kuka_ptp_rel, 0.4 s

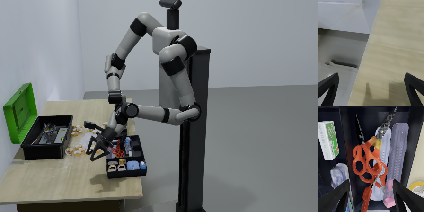R joints -37 9 -80 -87 36 75 -2, 340 40 65, -2 0 -100, 97 -23 -2, 57. L joints 21 20 5 -132 3 59 -2, 512 271 151, 74 10 -66, -2 -98 -18, 89. Torso joints 702. Base. Camera 749 1573 836, -36 -87 -34, -92 38 0

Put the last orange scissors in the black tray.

R: PTP_REL {A1 -0.09, A2 -0.26, A3 0.00, A4 0.25, A5 0.00, A6 -0.44, A7 0.49}
R: GRIP(57.2)
